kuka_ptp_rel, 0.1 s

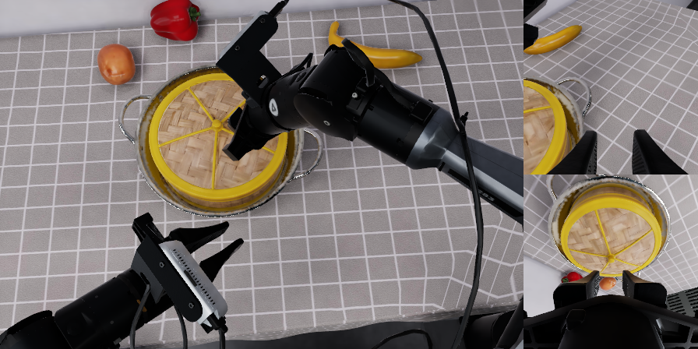R joints 48 99 -89 -2 53 6, 314 41 214, 34 38 -86, -73 68 1, 31. L joints -56 38 -25 0 14 0, 143 77 244, 49 -76 -42, -84 -54 -2, 19. Camera 20 48 800, 34 -3 -94, -10 -99 0

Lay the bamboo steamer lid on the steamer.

R: GRIP(31.9)
L: GRIP(17.9)
